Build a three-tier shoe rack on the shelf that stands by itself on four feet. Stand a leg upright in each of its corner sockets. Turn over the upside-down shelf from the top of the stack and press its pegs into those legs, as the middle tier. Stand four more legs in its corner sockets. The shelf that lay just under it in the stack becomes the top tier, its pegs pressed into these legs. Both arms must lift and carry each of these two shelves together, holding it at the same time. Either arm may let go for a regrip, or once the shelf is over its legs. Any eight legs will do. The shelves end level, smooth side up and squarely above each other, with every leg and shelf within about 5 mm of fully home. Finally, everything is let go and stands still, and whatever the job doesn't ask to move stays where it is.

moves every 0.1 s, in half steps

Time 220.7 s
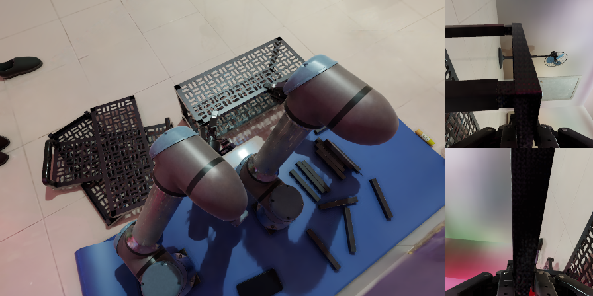C567 R542692400408493538495600506022 L491692368512494599505400493022

R500508500 L500506500
R500506500 L500506500
R500506500 L500506500
R500504500 L500504500
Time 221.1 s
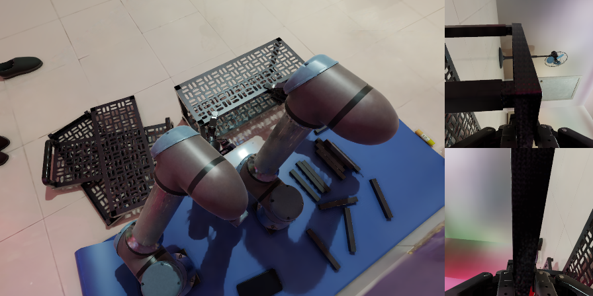C567 R542693400408493538495600506022 L491693368512494599505400493022

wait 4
R500502500 L500502500
R500504500 L500504500
R500506500 L500506500
R500506500 L500506500
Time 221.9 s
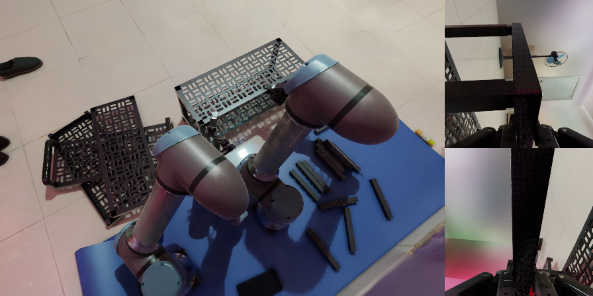C567 R542694400408493538495600506022 L491694368512494599505400493022

R500506500 L500506500
R500508500 L500506500
R500508500 L500506500
R500508500 L500506500
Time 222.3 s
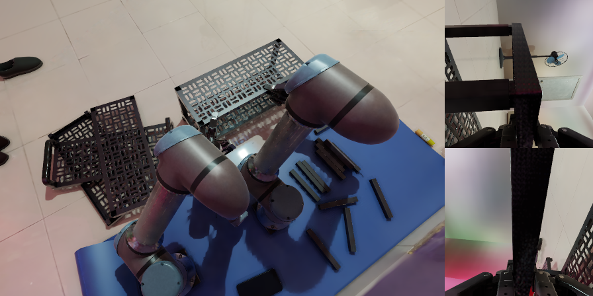C567 R542695400408493538495600506022 L491695368512494599505400493022

R500506500 L500506500
R500506500 L502506501
R500508500 L502508501
R500506500 L500506500
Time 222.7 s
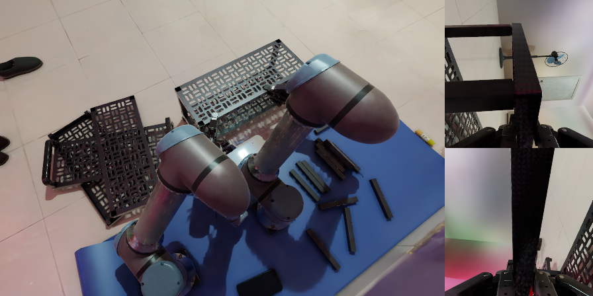C567 R542695400408493538495600506022 L491695368511494599505400493022

R500506500 L500506500
hold
hold
hold
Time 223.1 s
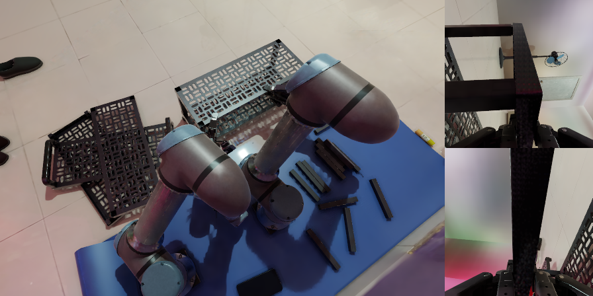C567 R542696400408493538495600506022 L491696368511493599505400493022

hold
hold
R500500500501500498523 L500502500500500500525
R500500500501500498523 L500502500500500500525
R500500500501500498523 L500502500500500500525
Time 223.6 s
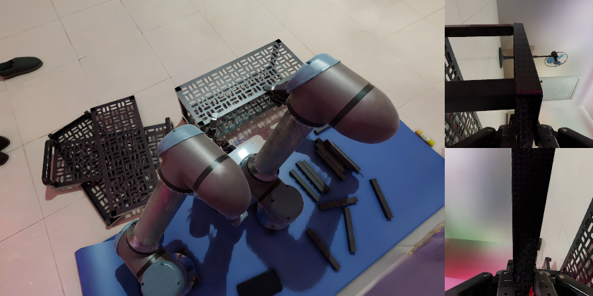C567 R542696400408493538495600506022 L491696368512493599504400493022

R500500500501500498523 L500500500498500499525
R500500500500500500522 L500500500500500500517
R502498501500500500507
hold
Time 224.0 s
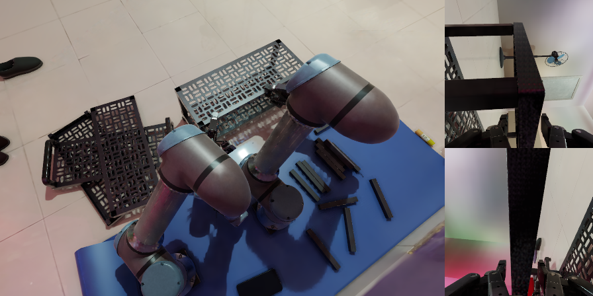C567 R542696400408493538496600507045 L491696368512494599504400493047

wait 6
R510500495 L497500489
R520502491 L495500478
R532502487 L491500466
R537502486 L490500459
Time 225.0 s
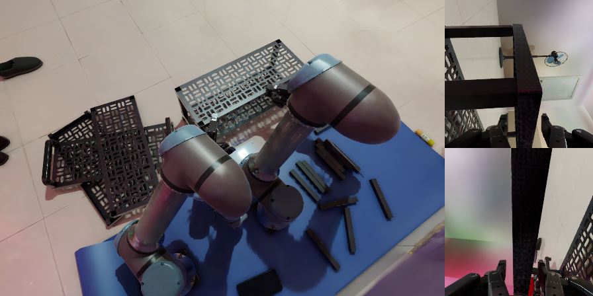C567 R544696399408493538496600506045 L491696366512493599505400493048

R541502483 L488498455
R541502483 L488498455
R541498483 L489496453
R541494483 L489494453
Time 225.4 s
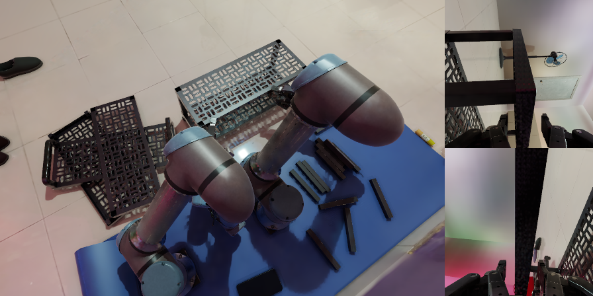C567 R549696397408493538496600507045 L490696361512493599505400493048

R541490483 L488492452
R543488484 L488492452
R541486483 L488490452
R540486485 L488490455
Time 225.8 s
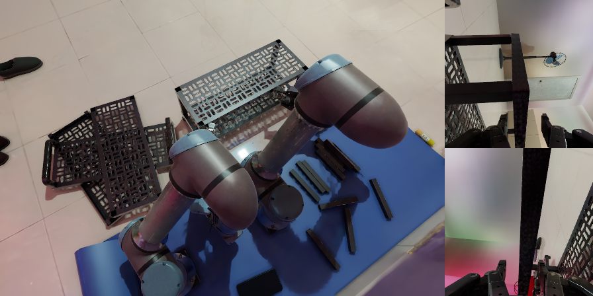C567 R553695396408493538496600506045 L488695356512493599505400493048

R531478489 L490482463
R524470492 L492472471
R516462493 L494464480
R512458496 L496458483
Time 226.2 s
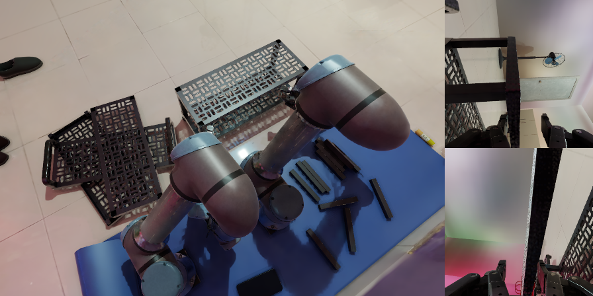C567 R557691394408493538496600506045 L487692351512493599504400493048

R509456496 L497456486
R509454496 L497454486
R509454496 L497452486
R509456496 L496456488
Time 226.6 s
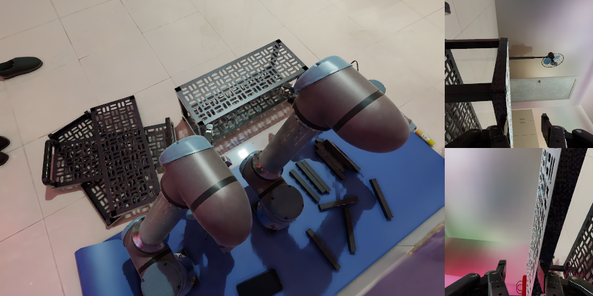C567 R558687394408493538496600506045 L487687350512493599504400493048

R507456497 L496454491
R504456498 L499454494
R503454499 L499454497
R501454498 L499452497
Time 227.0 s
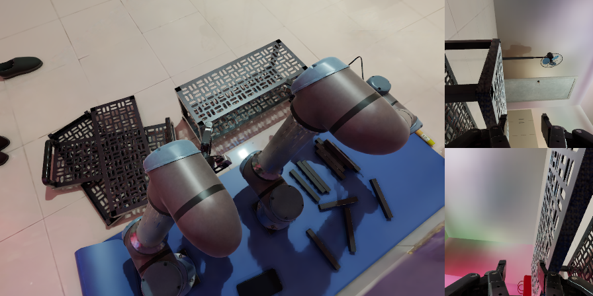C567 R559681394408493538496600506045 L487681349512493599504400493048

R500454500 L498452499
R500454500 L498452499
R500454500 L498452499
R500452500 L498450499
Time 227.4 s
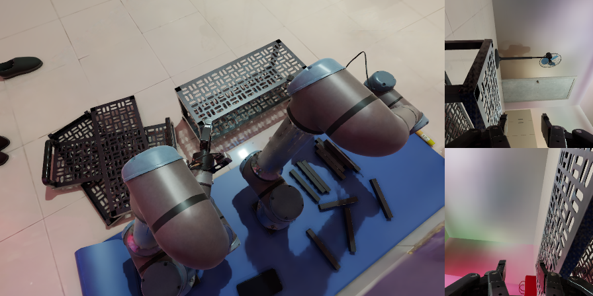C567 R559676394408493538496600506045 L487676348512493599504400493048

R500464500 L500462500
R500476500 L500474500
R500486500 L500486500
R500494500 L500494500
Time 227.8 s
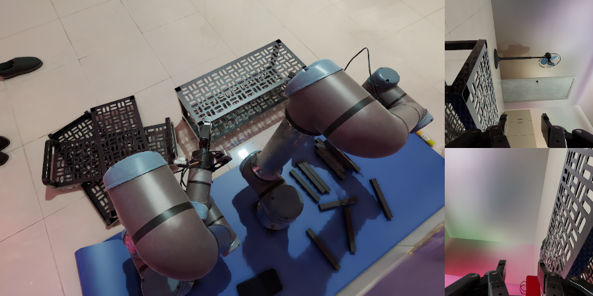C567 R559671394408493538496600506045 L487671348512493599504400493048

R500496500
R502498501
R502500501
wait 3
L502500501499502502500
L503498507499502509500
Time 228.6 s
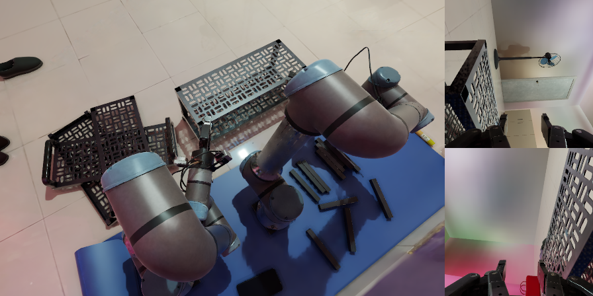C567 R559671394408493538496600506045 L487671348512494599505400493048

L506498513496506521500
L507496519495508535500
L507496526494512548500
L507498530492516561500
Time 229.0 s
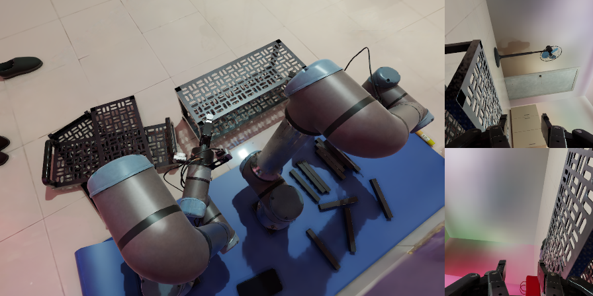C567 R559671394408493538496600506045 L488671350516497599517402495048

L503502533489522571500
L497508531486526579500
L489516529483530584500
L480524521479534586500
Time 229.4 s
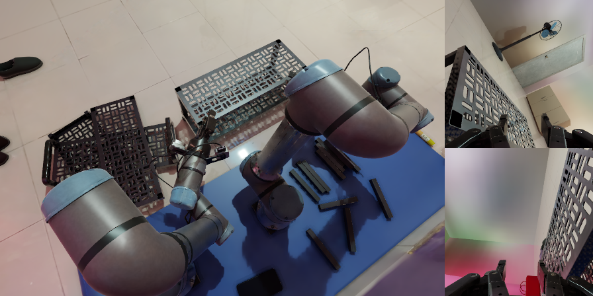C567 R559671394408493538496600506045 L488671354523507597543410496048

L471530508477540585500
L463534496478544581500
L456536480477546575500
L451534465477548566500
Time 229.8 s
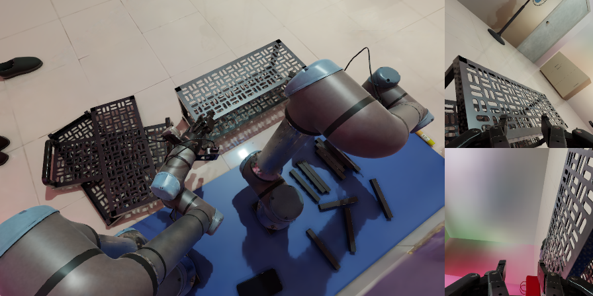C567 R559671394408493538496600506045 L484676355534528590574433493048

L448532451476548558500
L448526439476546549500
L452520434480544539500
L456514430483540532500
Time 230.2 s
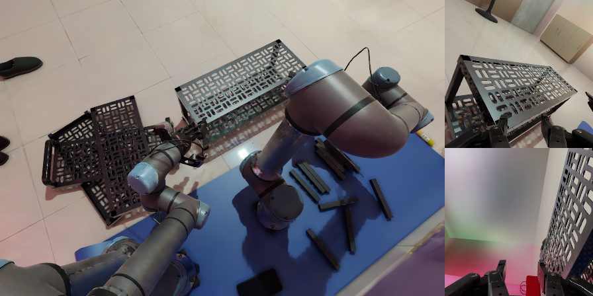C567 R559671394408493538496600506045 L479679349541544580584448485048

L463508434486536522500
L471504444489530517500
L480500457491522511500
L486498473496514507500
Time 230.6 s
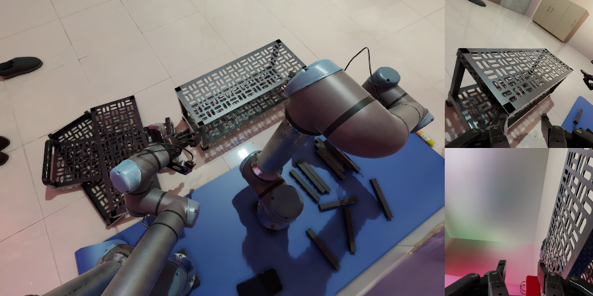C567 R559671394408493538495600506045 L474681342548553570586455476048

L492498483498508503500
L495498492
L498498496
hold
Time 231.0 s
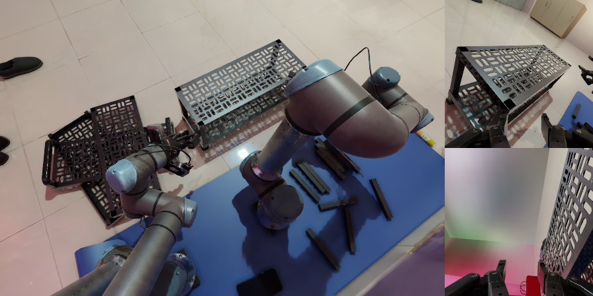C567 R559671394408493538496600506045 L473680340549554568586456473048

hold
L494502501499498502500
L480512506495498504500
L455530512489496510500
L426550517483496515500
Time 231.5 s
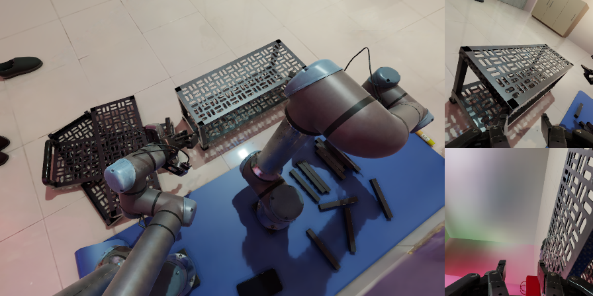C567 R559671394408493538496600506045 L471682341548556568586457474048

L394572519476494520500
L360590516467494522500
L330606507460492522500
L303616490453492518500
